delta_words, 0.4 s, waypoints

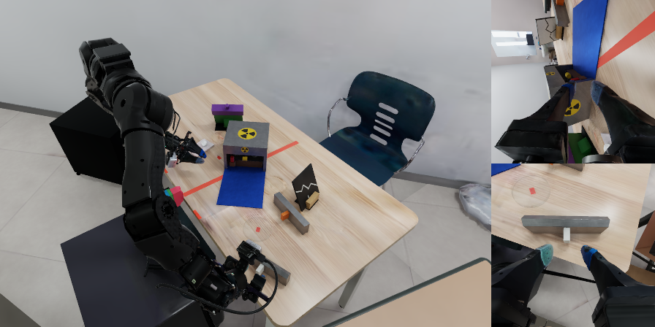R 20 760 399, 43 69 58, 81 -1 -58, 42. L -155 747 832, 88 41 -23, -41 91 4, 22. Camera 825, 0 68 73, 100 0 0

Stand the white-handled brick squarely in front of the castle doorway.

R left 2 down 4 near 4 tipleft 1 open 1 L right 0 close 1
